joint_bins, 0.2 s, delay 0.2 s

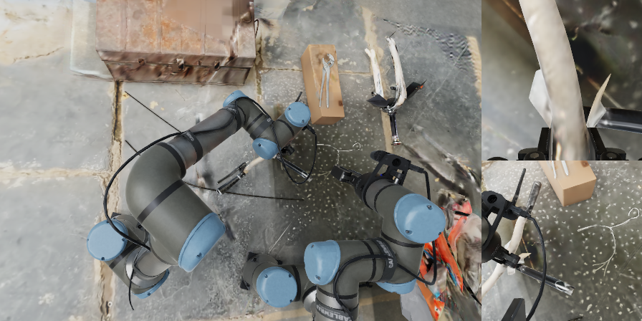R joints -73 -55 -112 -79 82 16, 372 -336 417, 46 -3 -89, -2 -100 2, 88. L joints -119 -118 -91 -62 85 -1, 481 -175 88, -6 -9 -99, -46 -88 11, 30. Camera 131 43 1131, 24 -9 -97, 28 -95 16

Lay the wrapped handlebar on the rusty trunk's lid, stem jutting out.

128 128 128 128 128 128 255 128 128 128 127 128 129 0
